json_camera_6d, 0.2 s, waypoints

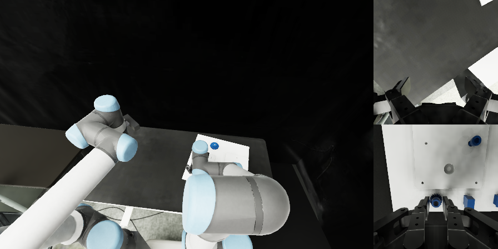R 58 310 999, -2 71 71, 95 23 -20, 22. L -291 122 794, -3 68 73, 71 53 -47, 85. Camera 964, 3 -70 -71
{"right": {"position": [0.058, 0.310, 0.999], "rotation": [0.301, -0.669, 0.679, 0.953, 0.229, -0.196], "gripper": 0.022}, "left": {"position": [-0.291, 0.122, 0.794], "rotation": [0.702, -0.505, 0.502, 0.712, 0.526, -0.466], "gripper": 0.085}}

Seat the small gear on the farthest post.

{"right": {"position": [0.061, 0.297, 0.984], "rotation": [0.301, -0.669, 0.680, 0.953, 0.229, -0.196], "gripper": 0.027}, "left": {"position": [-0.291, 0.122, 0.794], "rotation": [0.702, -0.505, 0.503, 0.712, 0.526, -0.466], "gripper": 0.085}}
